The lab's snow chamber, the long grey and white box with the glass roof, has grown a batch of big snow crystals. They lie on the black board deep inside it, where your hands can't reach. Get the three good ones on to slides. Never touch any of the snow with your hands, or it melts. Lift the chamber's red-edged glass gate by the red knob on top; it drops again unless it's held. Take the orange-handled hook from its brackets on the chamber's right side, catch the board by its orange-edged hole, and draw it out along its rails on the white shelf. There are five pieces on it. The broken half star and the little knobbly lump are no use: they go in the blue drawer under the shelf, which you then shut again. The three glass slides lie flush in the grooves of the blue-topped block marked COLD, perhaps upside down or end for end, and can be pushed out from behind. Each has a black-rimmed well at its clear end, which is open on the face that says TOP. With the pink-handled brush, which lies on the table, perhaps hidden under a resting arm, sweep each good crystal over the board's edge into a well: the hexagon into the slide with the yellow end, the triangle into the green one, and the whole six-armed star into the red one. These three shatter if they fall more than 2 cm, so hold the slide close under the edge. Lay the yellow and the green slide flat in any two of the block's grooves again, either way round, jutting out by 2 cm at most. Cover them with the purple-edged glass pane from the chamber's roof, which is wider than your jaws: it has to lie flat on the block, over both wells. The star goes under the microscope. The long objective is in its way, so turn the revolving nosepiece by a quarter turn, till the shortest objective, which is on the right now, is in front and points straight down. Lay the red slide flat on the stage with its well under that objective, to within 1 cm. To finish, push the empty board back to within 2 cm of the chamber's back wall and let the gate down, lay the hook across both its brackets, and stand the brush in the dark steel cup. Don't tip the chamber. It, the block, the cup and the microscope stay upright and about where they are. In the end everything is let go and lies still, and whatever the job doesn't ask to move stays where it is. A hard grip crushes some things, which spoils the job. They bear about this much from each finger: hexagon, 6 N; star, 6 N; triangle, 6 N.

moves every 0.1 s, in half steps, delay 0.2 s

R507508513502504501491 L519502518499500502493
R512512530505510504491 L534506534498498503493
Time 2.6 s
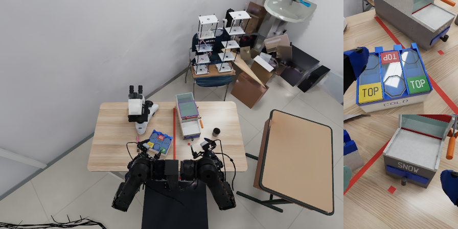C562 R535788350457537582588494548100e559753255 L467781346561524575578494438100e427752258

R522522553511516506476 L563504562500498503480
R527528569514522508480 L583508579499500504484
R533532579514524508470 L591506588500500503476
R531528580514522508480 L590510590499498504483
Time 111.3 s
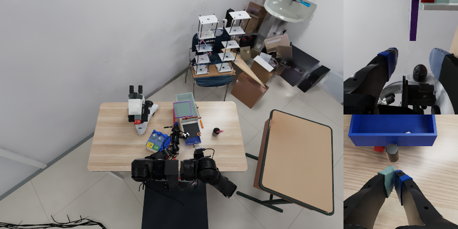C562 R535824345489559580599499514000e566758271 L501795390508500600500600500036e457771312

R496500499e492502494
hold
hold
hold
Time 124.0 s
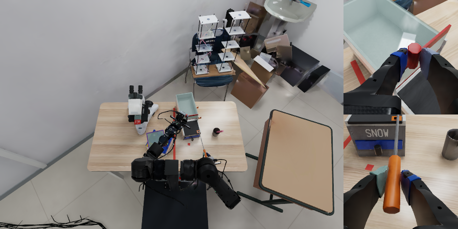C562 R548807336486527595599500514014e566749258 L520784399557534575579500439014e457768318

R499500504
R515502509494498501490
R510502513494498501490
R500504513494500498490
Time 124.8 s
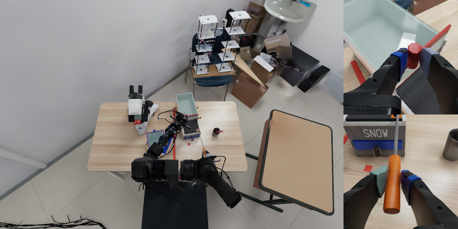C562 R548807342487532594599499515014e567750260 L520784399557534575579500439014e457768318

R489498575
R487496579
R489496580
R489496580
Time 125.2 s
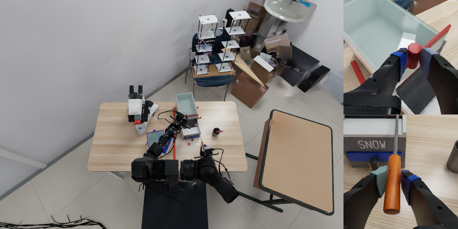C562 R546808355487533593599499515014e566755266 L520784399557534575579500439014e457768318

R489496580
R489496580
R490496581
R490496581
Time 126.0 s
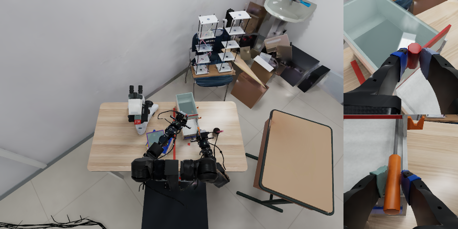C562 R542808383486533593599499515014e560766286 L520784399557534575579500439014e457768318

R499498530
R498498529
R500498513503500500490
R504498498506500499490
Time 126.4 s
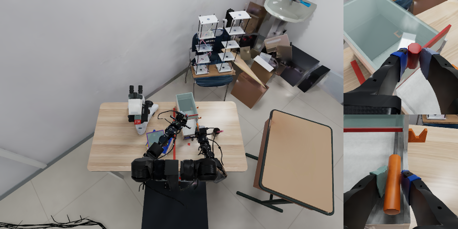C562 R541808389487533593599500514014e558767291 L520784399557534575579500439014e457768318

R503496492519500502490
R502494494528500504490
R502502481516500502490
R499502472
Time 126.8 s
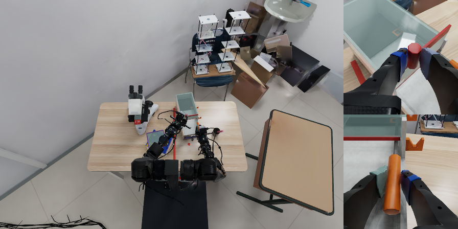C562 R542807388487522597599499514014e557767291 L520784399557534575579500439014e457768318

R502500451497500500490
R510498432
R516500414494500498490
R518502405491500498490
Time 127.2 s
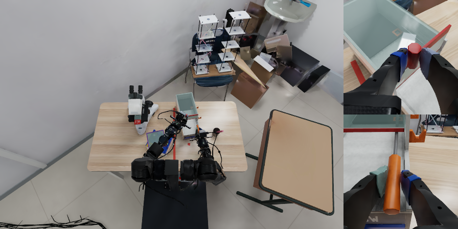C562 R541807380486522597599500514014e558766284 L520784399557534575579500439014e457768318

R517502399e514468417
R517502397e507464422
R526490404500500500490
R536476414
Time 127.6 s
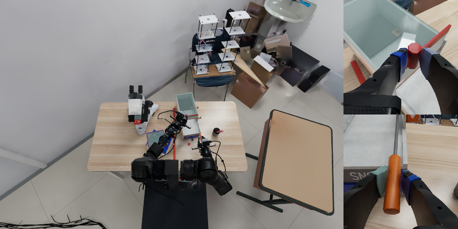C562 R545806362487524596599500513014e562760271 L520784399557534575579500439014e457768318

R565460465503498500490
R582452508
R557462570
R519480606
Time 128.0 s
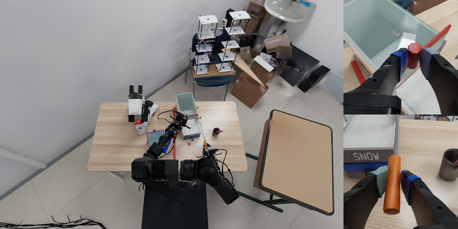C562 R556801353487524596599501513014e566754265 L520784399557534575579500439014e457768318

R487486627507498501490
R479488631507500501490
R473490626
R473488623
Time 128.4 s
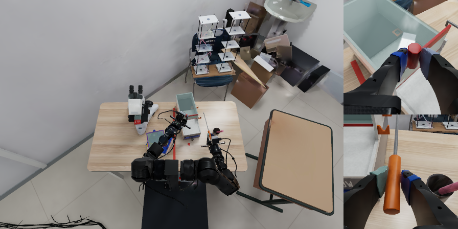C562 R558799374488524596599498513014e567758277 L520784399557534575579500439014e457768318

R477488598
R481490576
R488494541
R492496517
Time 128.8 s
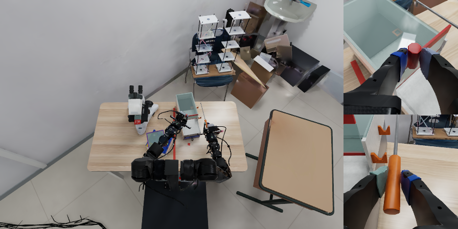C562 R555799393488523597599499513014e563764291 L520784399557534575579500439014e457768318

R495498504
R494502501
R494502501
R494500501
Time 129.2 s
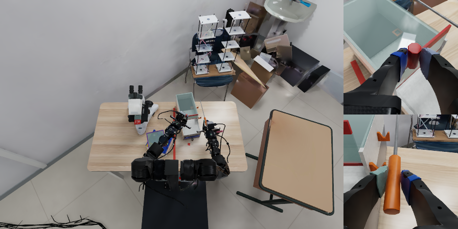C562 R555798395488523597599499513014e562765295 L520784399557534575579500439014e457768318

R497498500
R497498500
hold
R484508498497498500490 L500516500
R468516495493498499490 L500532500
R464522497493498499490 L501536498
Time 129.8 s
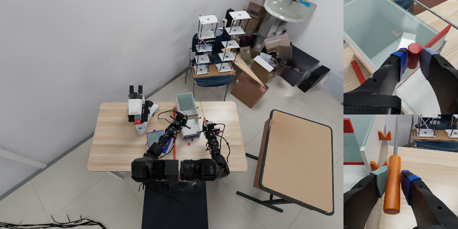C562 R552800395487524596599499514014e561765295 L520786399557534575579500439014e457768318

R470524497494498501490 L501534498
R487526497 L501526498e493496509
R498526499 L501520498e490494513
R503524500 L500510500500500500537
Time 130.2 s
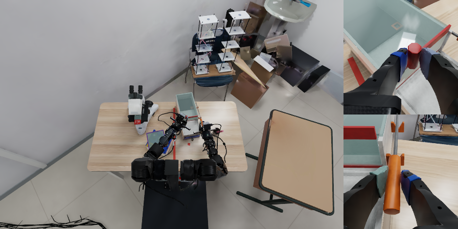C562 R547803394485527595599500516014e559766296 L520791399557534575579500439014e457768318

R500522500497500500490 L501506498500500500537
R499512502497500500516 L503502500500500500529
R499504502498500499516 L508500496498502499510
R498504499498500499512 L508500496
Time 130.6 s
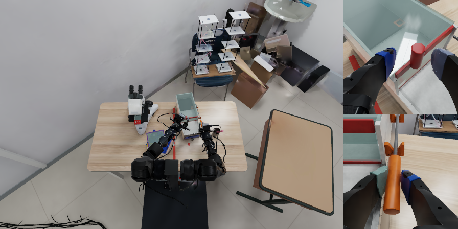C562 R548807394486527595599500515016e558767297 L519792400556534576580501440049e456768319

R500504497 L508498496
R501504498 L507500498
R501504498 L504500498
hold
L492494484
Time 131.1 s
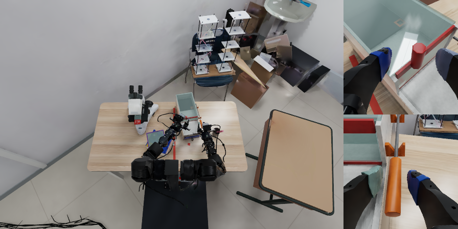C562 R548807394486528595599499515028e557767297 L519793400556534576580501440050e456768319

L481486470
R504496482 L459468442e433512463
R506492466 L442454425e415510449
R511488440 L453448430
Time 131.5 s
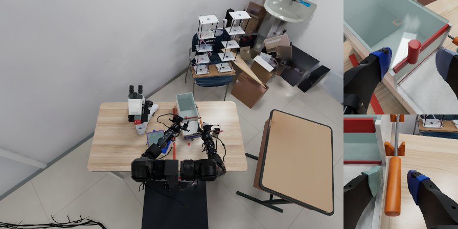C562 R547807394485528595599499516028e558766295 L516790394556534575580500440050e451769315

R520484422 L470454444
R521476405 L482472474
R520472399 L492490491
R518472415 L494502501
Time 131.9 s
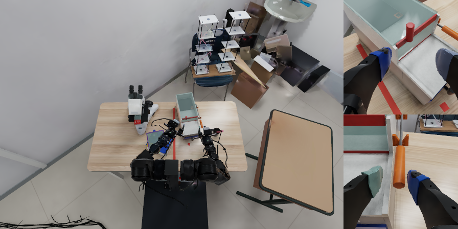C562 R548803380485528595599500515028e563763284 L509781383558533574579501438050e440770309

R514476433 L494504501
R509486462 L494502501
R507496485 L494502501
R504498498 L497502500
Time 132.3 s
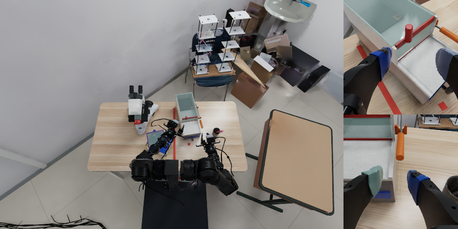C562 R550799367485529595599500516028e568757273 L509781383557534575579500439050e439770308

R505494504
R505494504
R505494504
R503496502
hold
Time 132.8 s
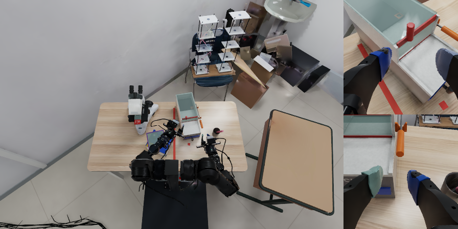C562 R551799367485529595599500516028e568756272 L509781383557534575579500439050e439770308

hold
hold
hold
hold
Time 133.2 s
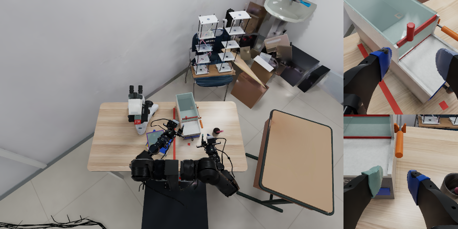C562 R551798367485528595599500516028e568756272 L509782383557534575579500439050e439770308

hold
hold
hold
hold
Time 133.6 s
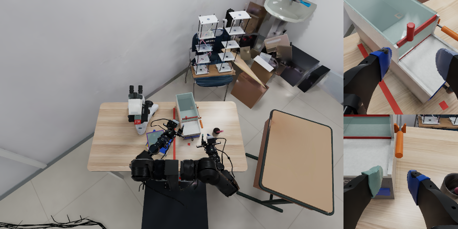C562 R551798367485528595599500515028e568756272 L509782383557534575579500439050e439770308

hold
hold
hold
hold
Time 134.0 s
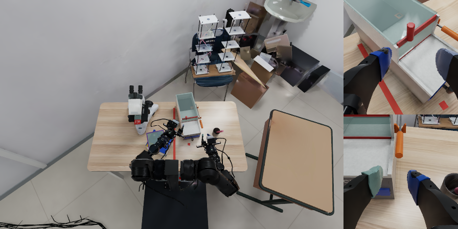C562 R551798367485528595599500515028e568756272 L509782383557534575579500439050e439770308

done
